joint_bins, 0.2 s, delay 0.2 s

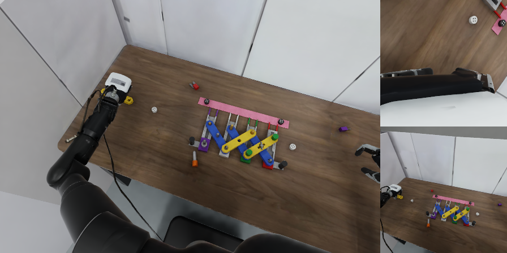R joints -3 -57 1 -11 -33 -14 18, 418 -348 137, 16 31 -94, 79 53 31, 37, tips -47 130 169, -44 182 167, -39 122 101, -55 121 97, -76 122 92. L joints -17 52 -16 20 59 11 -21, 470 530 19, 2 25 -97, 100 -7 0, 44, tips 30 126 178, 28 186 176, 27 120 107, 46 120 106, 67 124 106. Camera 56 99 807, 42 13 -90, 31 -95 0

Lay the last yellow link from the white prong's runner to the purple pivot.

128 128 128 128 128 128 128 119 128 128 128 128 128 128 128 128 128 128 128 128 128 128 128 128 124 134 130 133 125 127 138 128 128 128 128 128 128 128 128 128 128 128 128 128 128 128
